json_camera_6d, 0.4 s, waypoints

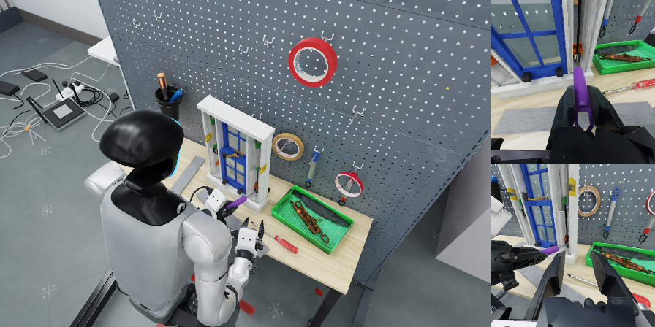R 27 178 1006, 25 -75 61, 97 20 -16, 38. L -42 139 1092, 70 -22 68, 65 59 -48, 19. Camera 1014, 0 -64 -77
{"right": {"position": [0.027, 0.178, 1.006], "rotation": [0.006, -0.633, -0.774, 0.968, 0.199, -0.156], "gripper": 0.038}, "left": {"position": [-0.042, 0.139, 1.092], "rotation": [0.291, -0.779, -0.556, 0.653, 0.586, -0.479], "gripper": 0.019}}

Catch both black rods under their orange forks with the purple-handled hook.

{"right": {"position": [0.027, 0.178, 1.006], "rotation": [0.005, -0.633, -0.774, 0.968, 0.197, -0.155], "gripper": 0.039}, "left": {"position": [-0.077, 0.152, 1.068], "rotation": [0.297, -0.774, -0.559, 0.654, 0.591, -0.472], "gripper": 0.000}}
